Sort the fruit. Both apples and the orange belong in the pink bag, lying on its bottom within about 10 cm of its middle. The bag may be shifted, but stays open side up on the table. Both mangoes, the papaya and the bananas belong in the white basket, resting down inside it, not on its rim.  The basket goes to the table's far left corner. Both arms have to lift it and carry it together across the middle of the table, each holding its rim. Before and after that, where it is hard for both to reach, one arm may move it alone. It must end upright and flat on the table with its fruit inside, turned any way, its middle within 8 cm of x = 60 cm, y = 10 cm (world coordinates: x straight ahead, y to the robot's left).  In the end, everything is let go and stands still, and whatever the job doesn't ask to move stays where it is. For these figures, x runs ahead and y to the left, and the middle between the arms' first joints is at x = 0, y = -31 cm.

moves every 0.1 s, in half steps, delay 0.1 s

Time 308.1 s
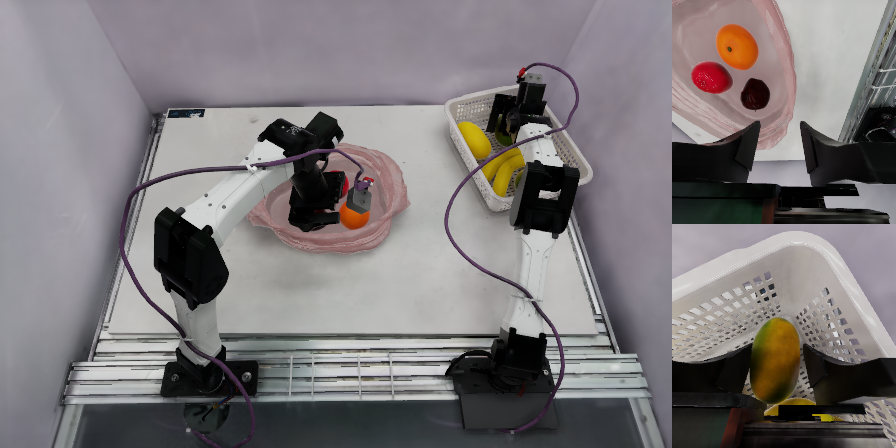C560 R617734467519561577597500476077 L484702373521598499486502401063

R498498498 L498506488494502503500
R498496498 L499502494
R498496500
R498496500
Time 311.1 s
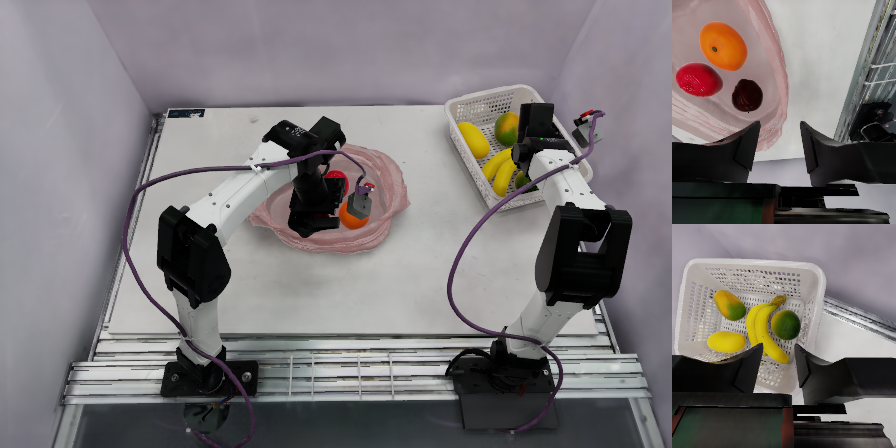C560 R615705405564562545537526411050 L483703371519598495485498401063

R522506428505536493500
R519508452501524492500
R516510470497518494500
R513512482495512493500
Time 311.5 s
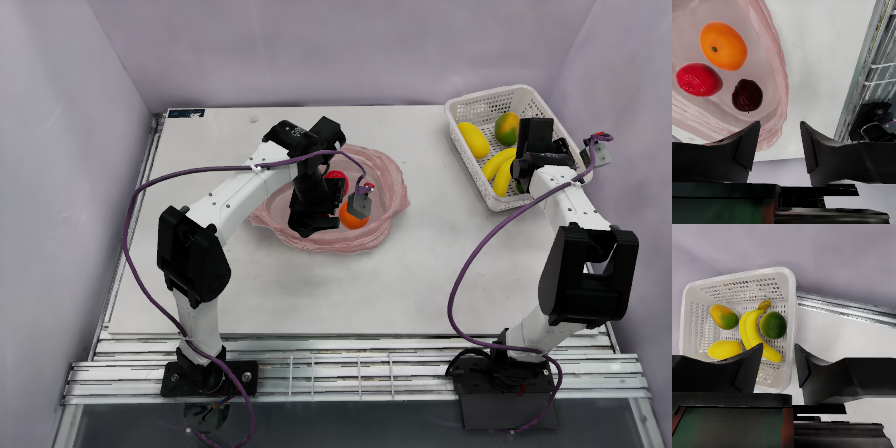C560 R616703398569559541527531409050 L483703371519598495485498401063

R512514485493510493500
R510516485491508493500
R510514487491508493500
R510514487491508495500
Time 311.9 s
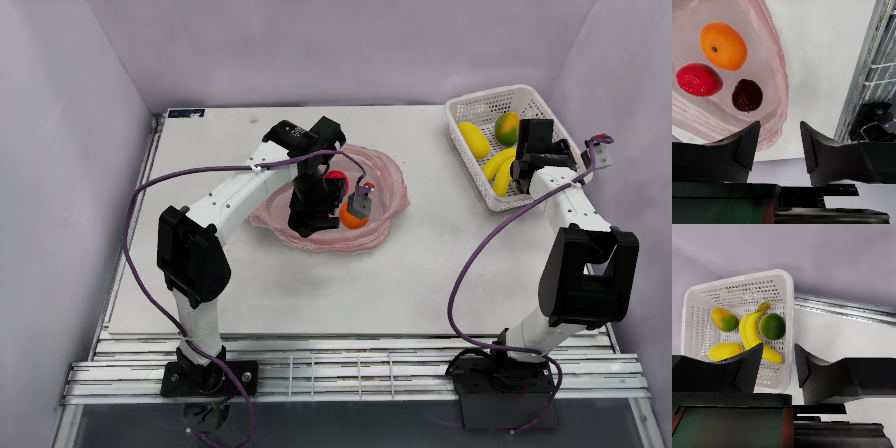C560 R617703398571559540526531408050 L483703371519598495485498401063

R507516491492506497500
R505516495492504499500
R502514498
R500508500
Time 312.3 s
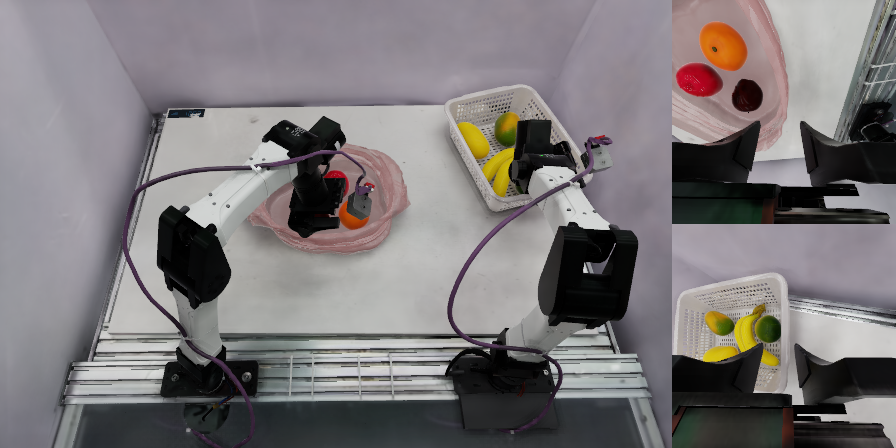C560 R618705396573558536524528407050 L483703371519598495485498401063

hold
R499494506
R499492506
R499492506
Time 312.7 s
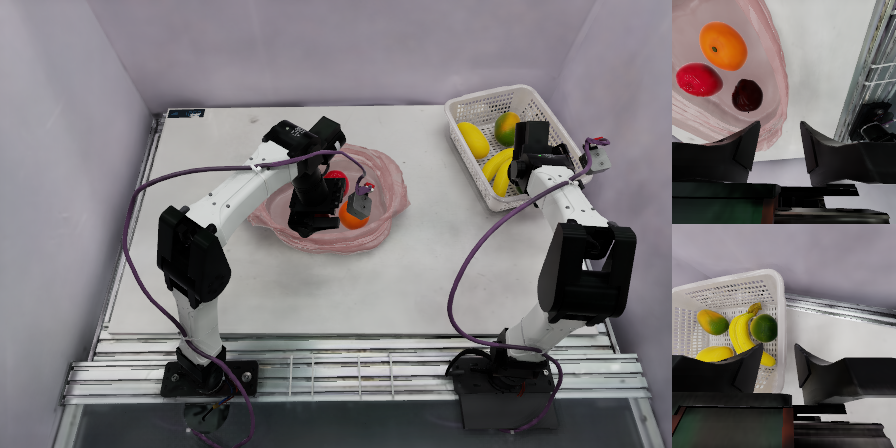C560 R618706396573559534523525406050 L483703371519598495485498401063

R499492506
R499492506
R499492506
R499494504
R499498504
hold
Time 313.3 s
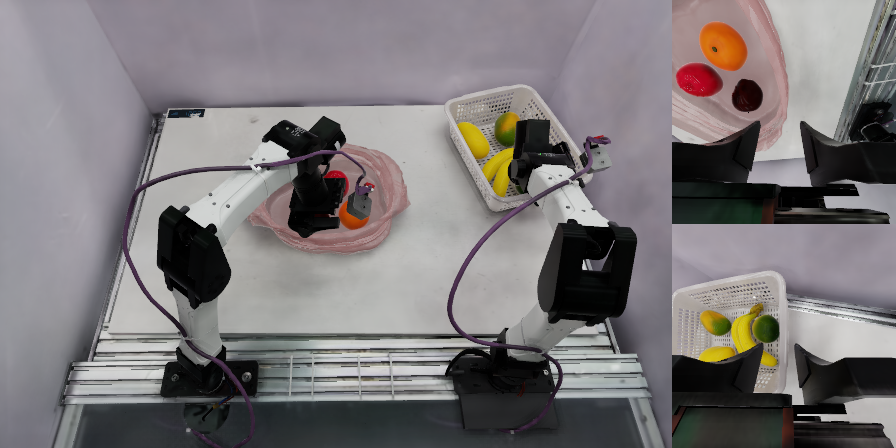C560 R618705396573559535523526406050 L483703371519598495485498401063

hold
L501524492
L502548484
R504522503 L504574482
R509546505504502503500 L508582487
R518568515 L516564498509500493500
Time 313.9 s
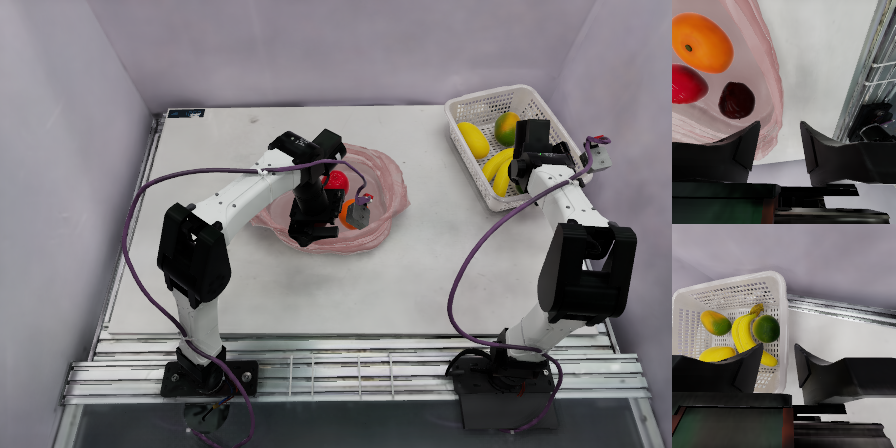C560 R618705397573558535523527407050 L482712369516598491485493401063

R524590517 L520554505511500491500
R530586520 L517530506511500491500
R530574520 L515512506511500493500
R520544515 L512498504509500495500
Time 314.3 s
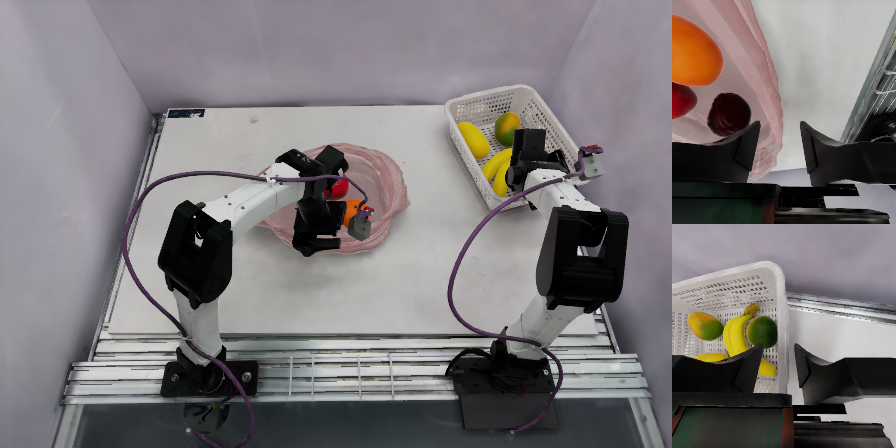C560 R621716400573559534521527406050 L483721369517598492485495401063

R511526508 L506496497506500497500
R504516499 L503498492504500499460
R503516494 L501500492504500499460
R503520490496498501460 L501498492502500498460
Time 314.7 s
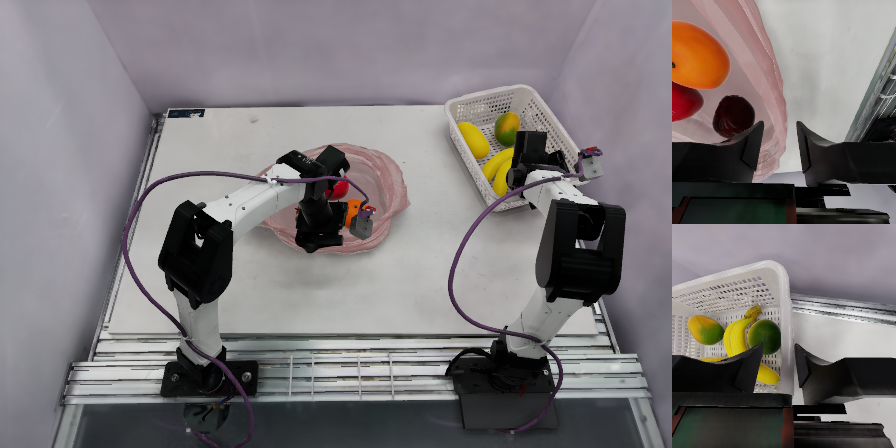C560 R622718402573558536522530407050 L485721369518598494485497401038

R503520490496498501460 L500492498504500499476
R503514494496498501461 L500490502504498499481
R500508498498498502486 L500490500504498499494
R500508498498500502487 L497494495
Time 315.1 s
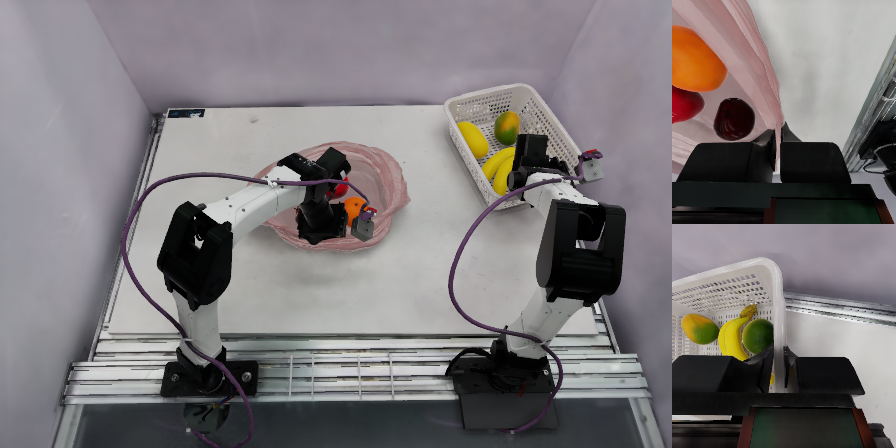C560 R623720401573558535522529407014 L485722370519598496484499401005

R500508498498500502487 L495494493
R500508498 L493496493
R498508498 L495500493
R498508498 L493502481
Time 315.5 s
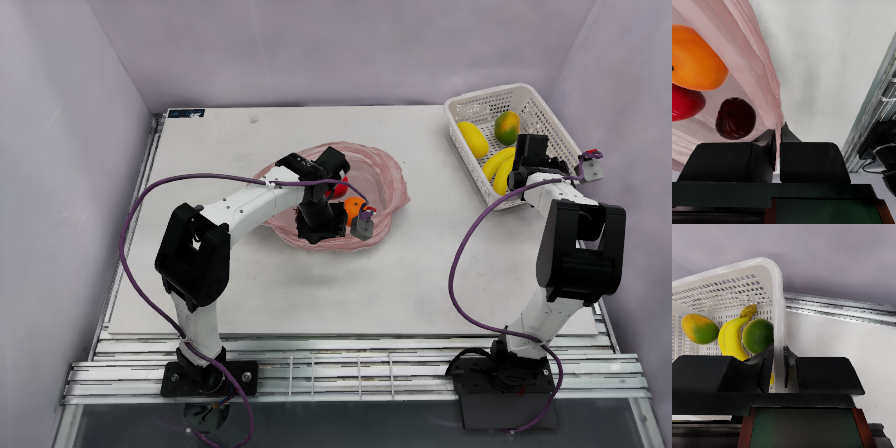C560 R623720401573558535522529407014 L485721369520598497485500401005

R500508498 L490502468
R500508498 L485502446
R498508498 L483500429
R498508498 L481500417
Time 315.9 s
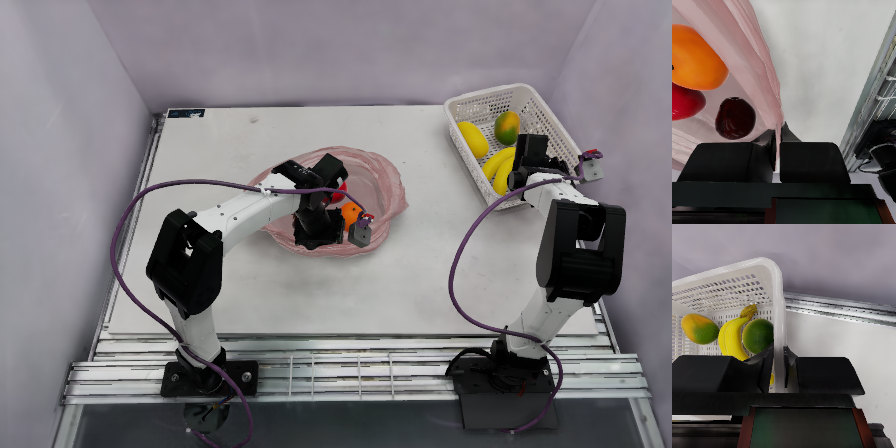C560 R623720401573558535522529407014 L483721364519598497485500401005

R500508498 L482502413
R500508498 L482502413
R498506498 L483502415
R498506498 L484504421
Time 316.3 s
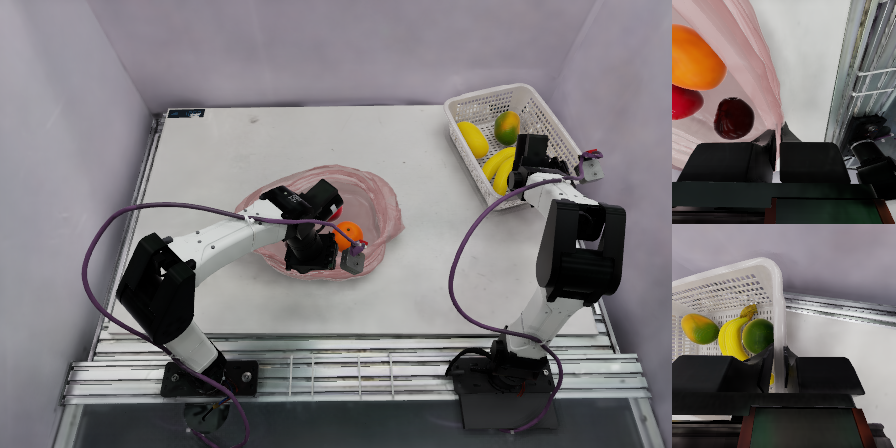C560 R623720401573558535522529407014 L479720347519598496484499401005

R498506498 L486504425
R498506498 L487504434
R498506498 L488504438
R498506498 L489506446
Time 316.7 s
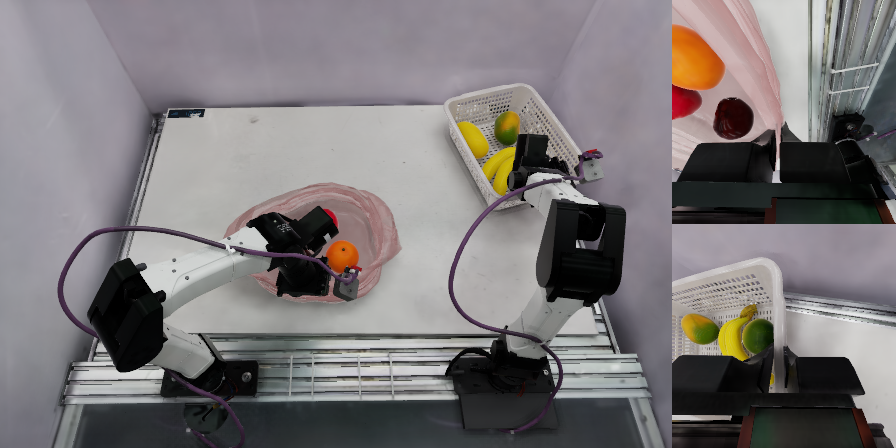C560 R623720401573558535522529407014 L476720335519598496483499401005

R498506498 L491504450
R498506498 L491504460
R498506498 L493504465
R498506498 L494504481
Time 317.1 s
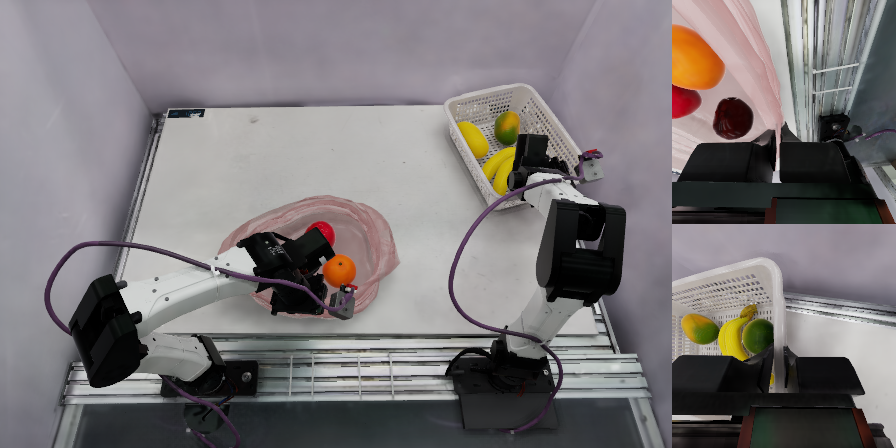C560 R623720401573558535522529407014 L475720327520598496484499401005

R498506498 L497504492
R498506498 L500504502
R498506498 L499506504
R503506494498482502490 L500504502500500502536
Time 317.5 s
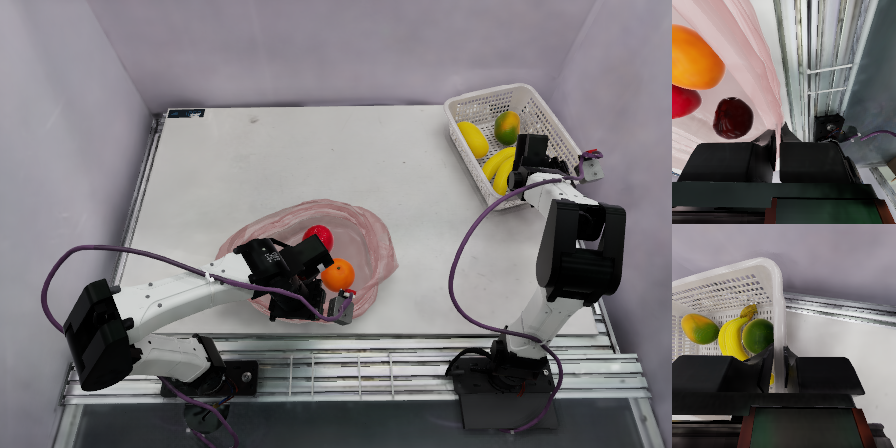C560 R623720401573558535522529407014 L474720325520598496485499401005

R507504493498466502490 L500504502500500502536
R507502493498452500490 L500504502500500502530
R503502492494442501490 L500504502
R494504497492438499490 L500504502
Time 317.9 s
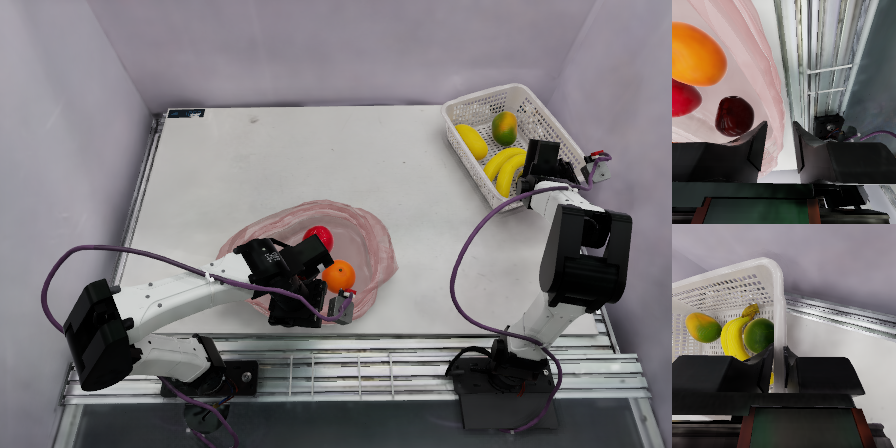C560 R626720401567558547535532412014 L474720325520598496485499401040

R488504502492434497490 L500504500
R477504509492430497490 L496468501
R468504512492428497490 L492432501
R461504517490426497490 L503394525502490498500
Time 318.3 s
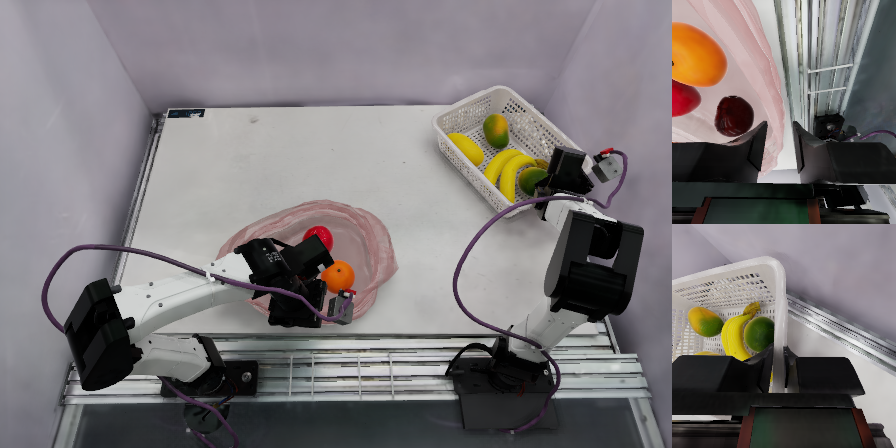C560 R628720402556557560552532421014 L474719325519598496485499401040

R455504520492424497490 L516370549509480495500
R450504526492424497490 L538404592513458494500
R447504531492424497490 L552450622513438494500
R441504536492424497490 L565488644515418490500
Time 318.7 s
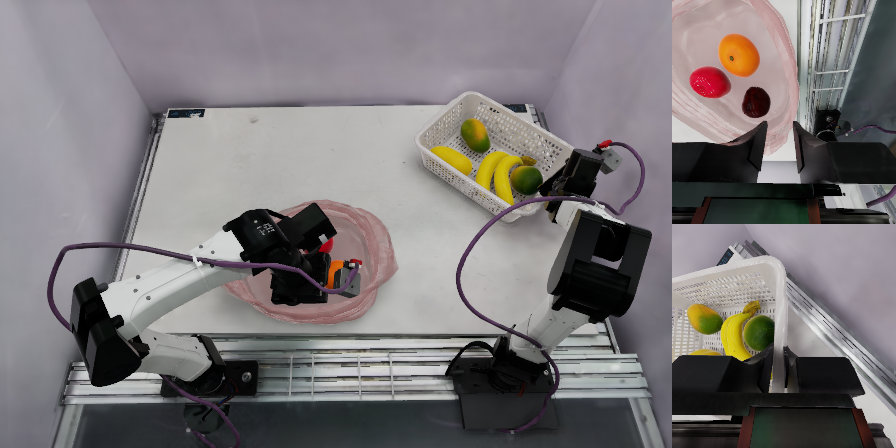C560 R626720406534557574575531441014 L479703335522597504499504400040

R437504536492426497490 L579494658521408481500
R431504535494426497490 L593482664531400468510
R427504534494426499490 L598472669536396458510
R421506532494428499490 L596470668537394453508
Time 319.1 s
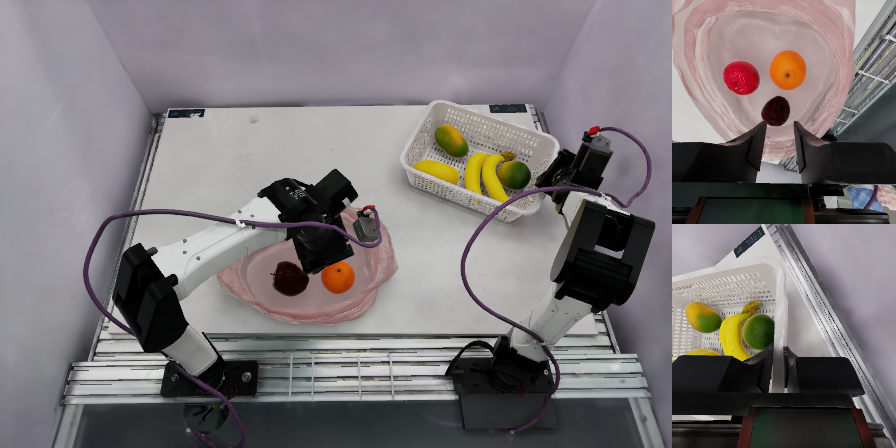C560 R622720413513557581589530465014 L490706355521596520542509410049

R417506531494430499490 L594470668537392449500
R420506523494438501490 L594468670538392445500
R423508518494444501490 L593464674538392441500
R432508507492458501490 L593460676539398437500
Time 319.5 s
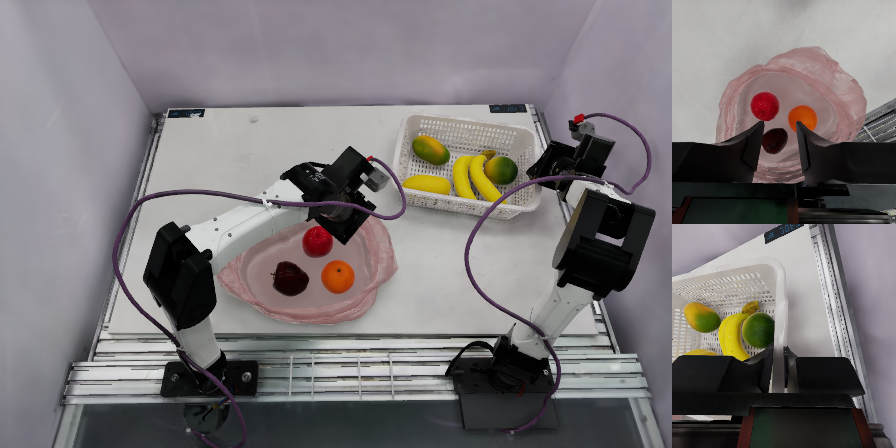C560 R618720418495557582594530485014 L500707372522589539576510436050

R442508498492468501490 L591458680539402435500
R448508493492478501490 L582456671537414438500
R455508492492482501490 L575452660534424444500
R457508490492484501490 L564454640531438452500
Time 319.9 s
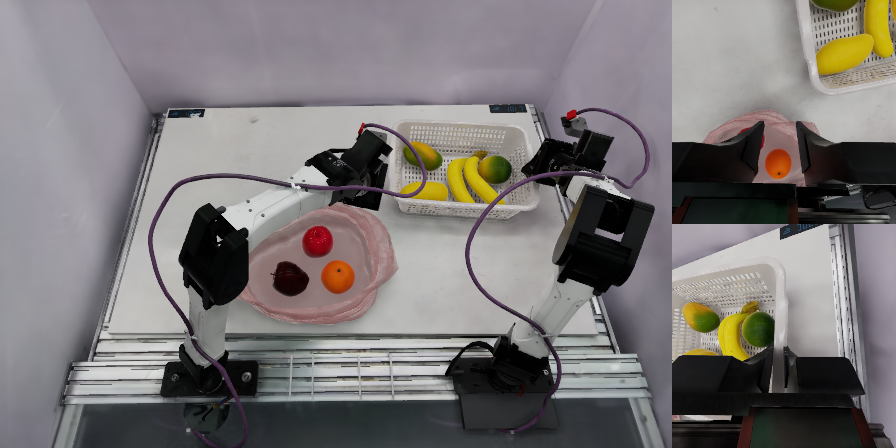C560 R615720419487557581595529494014 L514709395519578560597494478050

R457508490492484503490 L553456626528448457500
R461508491494486503490 L537470602525460467500
R469506492494490503490 L525480584522468473500
R477506491494494503490 L512478562519478480500
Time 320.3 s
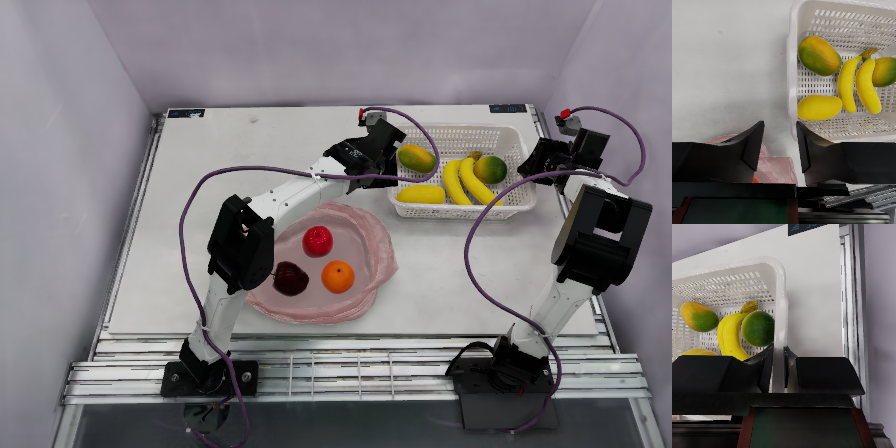C560 R612720420484557580596528499014 L522710407516572568598482496050

R483506492495496503490 L507468551518484484500
R487506492495498503490 L504456545518488486500
R491506491 L502454543518490486500
R495504491 L503456539516492488500
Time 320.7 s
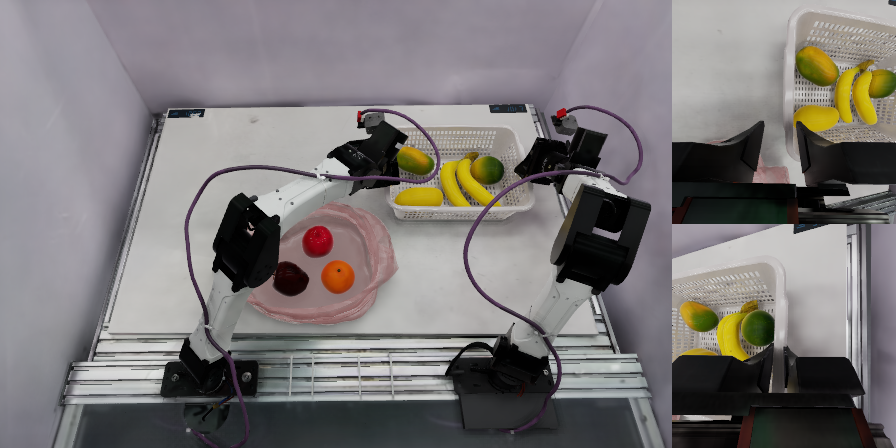C560 R611720420482558580596528501014 L522712409515571569598480499050

R495504491 L501456538516492488500
R495506491 L499460534513492492500
R495504491 L501472524511494493500
R495504491 L501486510506498497500
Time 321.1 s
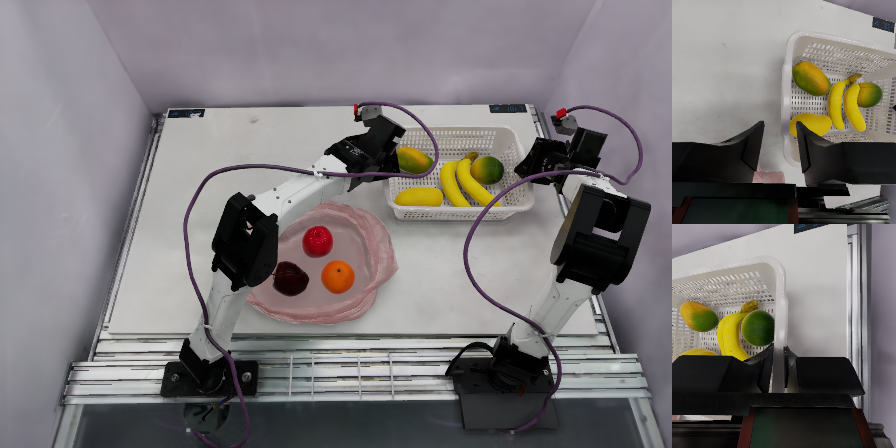C560 R611720419482558580596528501014 L522706414516565574597475502050

R495504491
R497504494 L501508494
R501504496 L499510492
R501504496 L497510492
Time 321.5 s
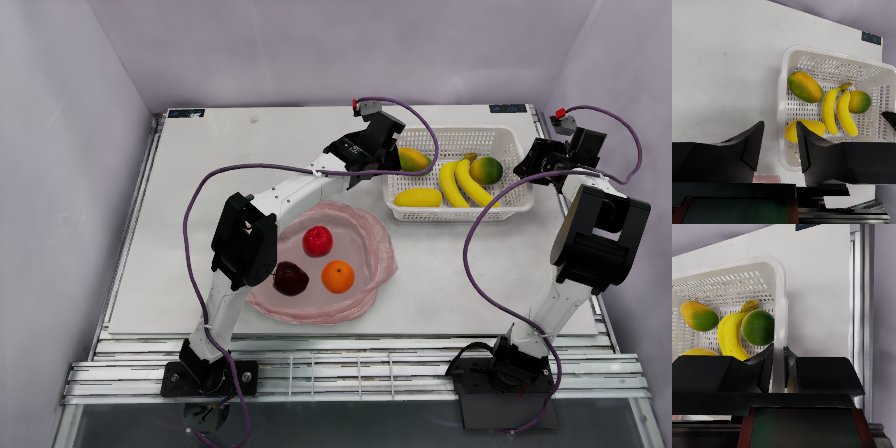C560 R610720419481558579596529501014 L523705415516563576596474501050

R501504496 L497512492
R501504496 L497510492
R501504496 L499504494
R501504496 L501498496
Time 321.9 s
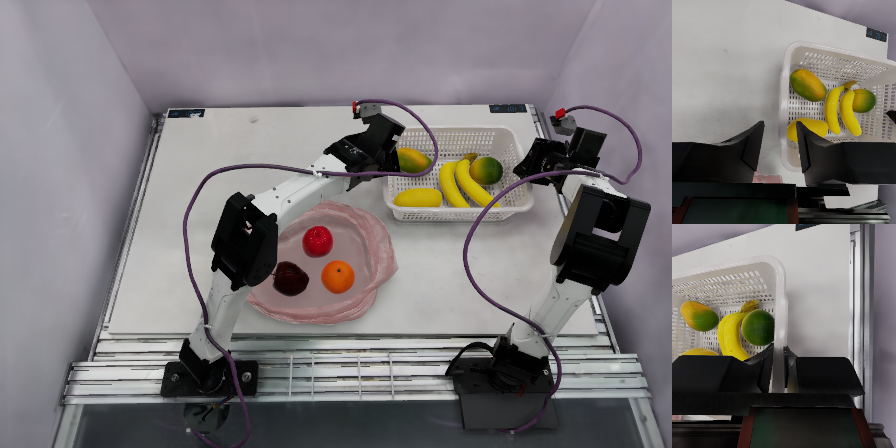C560 R610720419481558579596529501014 L522707414515565575597475502050

R501504496 L503494496
R503504496 L503496496
R502504498 L500496498
R502504498 L500496498
R502504498 L500496500
R502504498 L500496498
R502504498 L500496498
R502504498 L500496498
R502504498 L500496498
R502504498 L509508525508502497500
R502504498 L517518551517504494500
R502504498 L528546562515504494500
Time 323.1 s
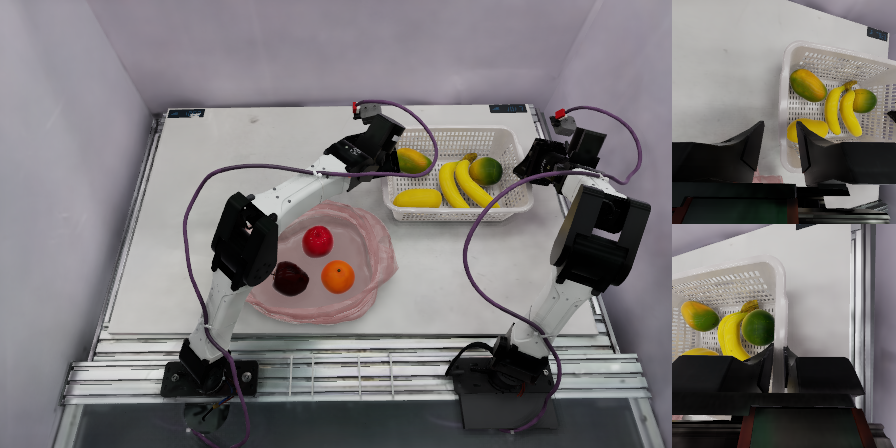C560 R610720419481558579596529501014 L523707415516564575597474501050

R502504498 L531576567511502495500
R502504498 L528600562
R502504498 L527596556
R502504498 L522550543
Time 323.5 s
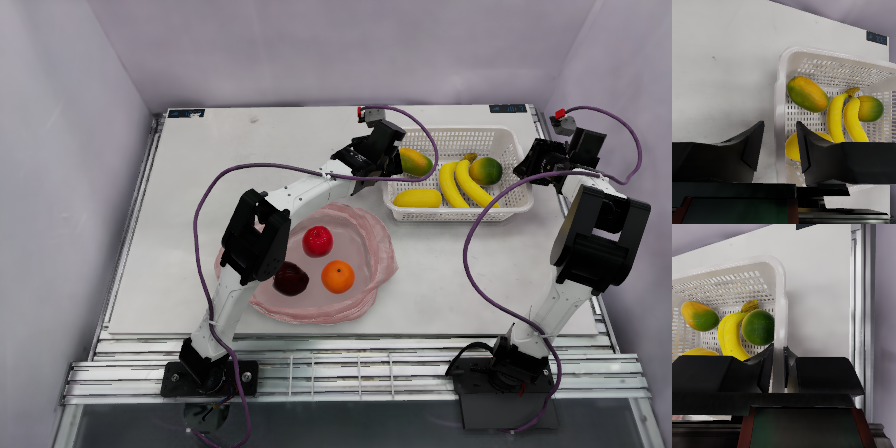C560 R610720419481558579596529501014 L526720422516562577597475499050

R502504498 L519508535507500493500
R502504498 L514486528509500493500
R502504498 L511484524509500493500
R502504498 L509494521507500495460
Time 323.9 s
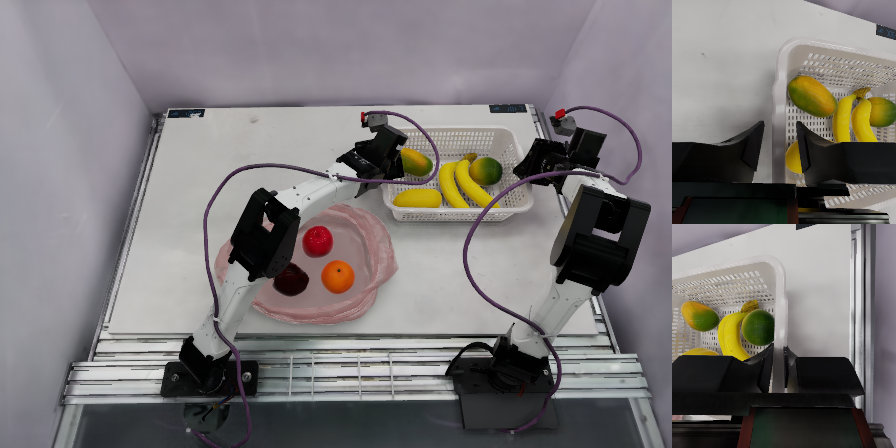C560 R610720419481558579596529501014 L527721424517561577597474499050

R502504498 L507500519505500497460
R502504500 L506502517502500498462
R502504500 L504506513502500498487
R502504500 L505508509500500498487
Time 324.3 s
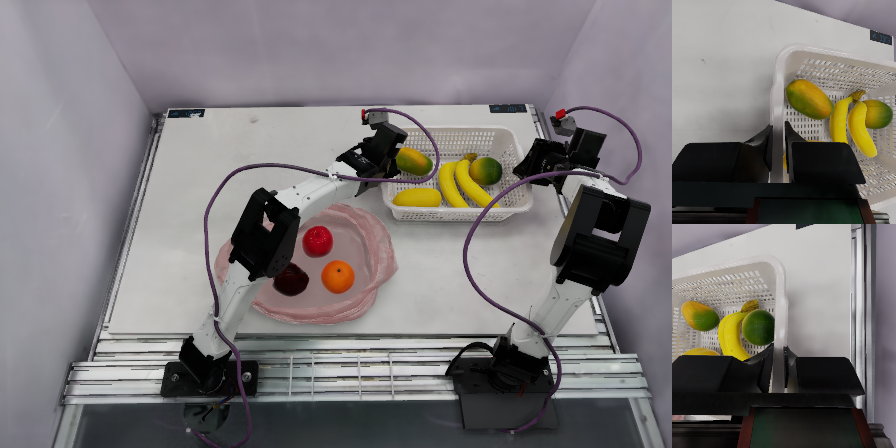C560 R609720419481558579595530500014 L528720425518559578596474498014

R504504501 L505508509500498498487
R504504501 L505508509
R502504500 L503508506
R502490500 L503496505
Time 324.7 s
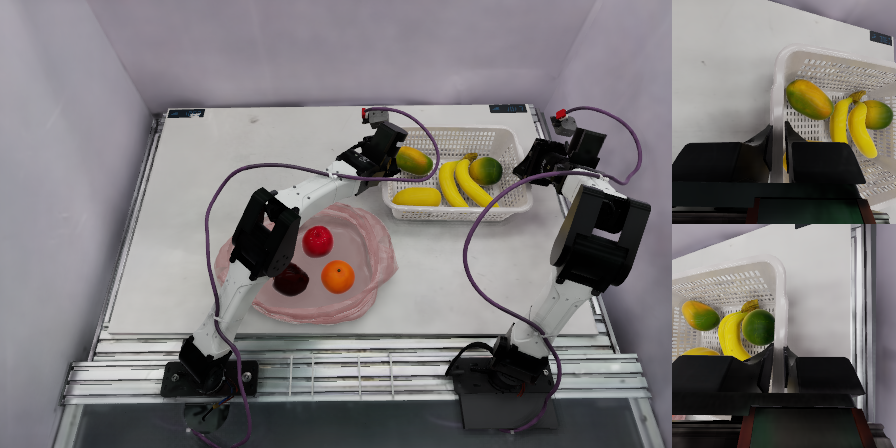C560 R610720419482559579595531500014 L528720426518559578596474497014

R502478500 L504482503
R502460500 L502464502
R502442500 L502446500
R502426502 L502434498
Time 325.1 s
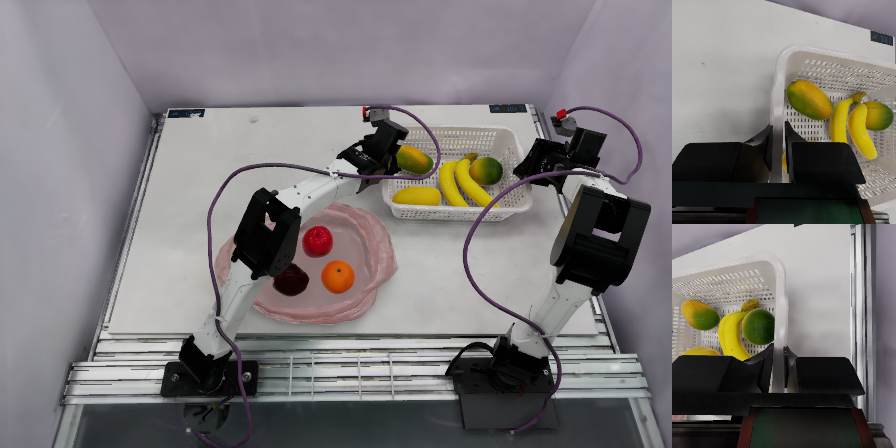C560 R610720418482560578595531498014 L528719426518560578597475498014

R503412506506498497490 L502426498503498494490
R506412515513496494490 L504438501503498492490
R509412523519496493490 L506448503506496489490
R510412530524496489490 L507452507508496487490
